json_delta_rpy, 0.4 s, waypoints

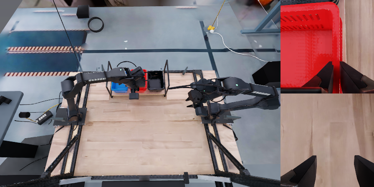R 20 -261 210, 1 49 -87, 100 -1 0, 34. L 163 30 140, 19 -35 -92, -98 2 -21, 5. Camera -258 14 916, 44 0 -90, -1 -100 -1

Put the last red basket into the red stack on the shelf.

{"right": {"position": {"x": 0.2, "y": 0.0, "z": 0.0}, "rotation": {"roll": 0.0, "pitch": -0.1, "yaw": 0.0}}, "left": {"position": {"x": -0.2, "y": -0.5, "z": -10.0}, "rotation": {"roll": -0.4, "pitch": -0.3, "yaw": -0.2}, "grip": 0.30}}
